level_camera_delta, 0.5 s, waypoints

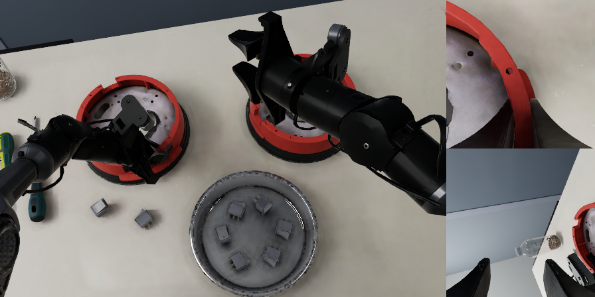R 3 499 384, -62 30 73, 8 95 -31, 44. L -159 791 365, 57 78 25, 57 -16 -81, 12. Camera 852, -4 90 43, 100 4 0

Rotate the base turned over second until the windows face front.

R500500500500500500501 L470498485502541500488
